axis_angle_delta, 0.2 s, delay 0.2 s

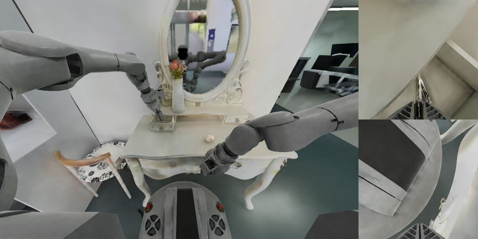R 180 -91 -41, 20 25 -95, 81 51 31, 0. L 511 157 69, 22 -24 -95, -74 -67 0, 6. Base. Camera -119 27 478, 84 0 -55, 0 -100 -1

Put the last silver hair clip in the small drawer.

right position: 0.0 0.0 0.0
left position: 0.4 0.3 -1.2; rotation: -0.02 0.01 1.00 10.5; gripper: 0.0
base: 0.0 0.0 0.0
